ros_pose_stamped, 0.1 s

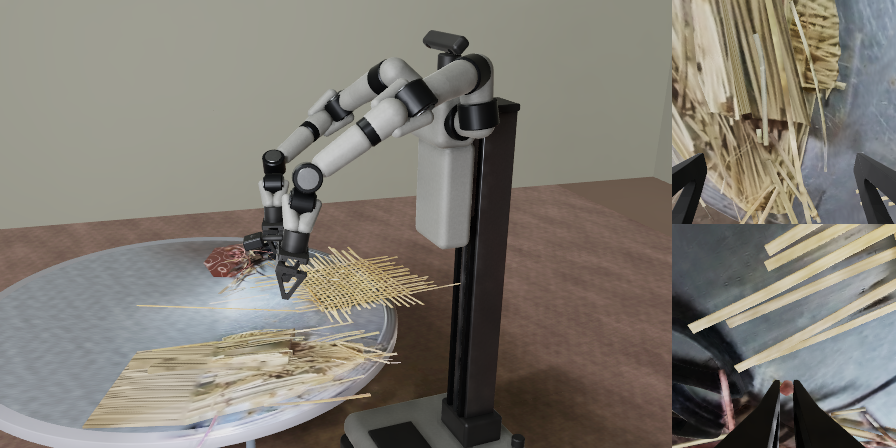R 398 -219 46, -1 1 -100, 34 94 0, 8. L 507 269 160, 20 -5 -98, -29 -96 -1, 89. Camera 910 1703 847, -32 -88 -34, -94 34 0
right_pose: {position: {x: 0.3976, y: -0.2194, z: 0.0462}, orientation: {x: -0.175, y: -0.985, z: -0.003, w: 0.008}}
right_gripper: {position: 0.0077}
left_pose: {position: {x: 0.5068, y: 0.2694, z: 0.1604}, orientation: {x: 0.984, y: -0.144, z: 0.101, w: 0.010}}
left_gripper: {position: 0.0887}

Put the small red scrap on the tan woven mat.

right_pose: {position: {x: 0.4017, y: -0.2210, z: 0.0587}, orientation: {x: -0.175, y: -0.985, z: 0.000, w: -0.001}}
right_gripper: {position: 0.0051}
left_pose: {position: {x: 0.5071, y: 0.2696, z: 0.1606}, orientation: {x: 0.984, y: -0.144, z: 0.101, w: 0.009}}
left_gripper: {position: 0.0896}
